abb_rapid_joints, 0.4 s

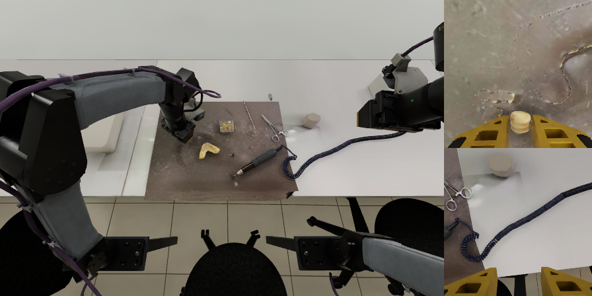R joints -6 78 80 -75 0 1, 277 -342 215, 29 -3 -96, -12 -99 0, 29. L joints -27 122 88 -58 0 10, 346 134 19, -3 1 -100, -59 -80 1, 13. Camera 55 0 555, 42 0 -91, 0 -100 0
T_ROB_R: MoveAbsJ [-6.3,78.3,80.0,-74.7,0.2,0.6], vmax, fine, tool0;
T_ROB_R: g_MoveTo 29.0;
T_ROB_L: MoveAbsJ [-26.9,121.7,88.4,-58.4,0.0,9.5], vmax, fine, tool0;
T_ROB_L: g_MoveTo 13.3;

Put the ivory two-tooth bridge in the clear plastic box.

T_ROB_R: g_MoveTo 30.0;
T_ROB_L: MoveAbsJ [-30.6,123.3,105.3,-70.0,0.7,5.3], vmax, fine, tool0;
T_ROB_L: g_MoveTo 0.0;
